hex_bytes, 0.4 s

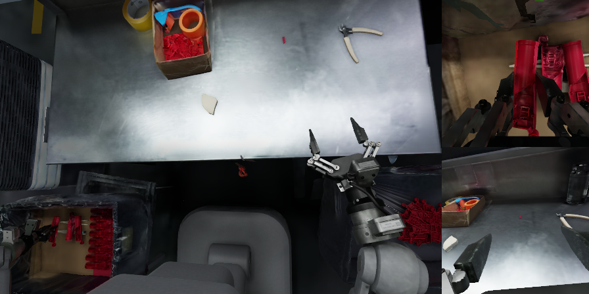R 126 607 114, -25 25 94, 97 2 25, 88. L -973 1038 -219, -14 97 22, 98 16 -9, 26. Camera 781, -20 97 11, 98 20 0

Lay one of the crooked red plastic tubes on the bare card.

8008008008008008000004A484074A8437CA6A5D5C
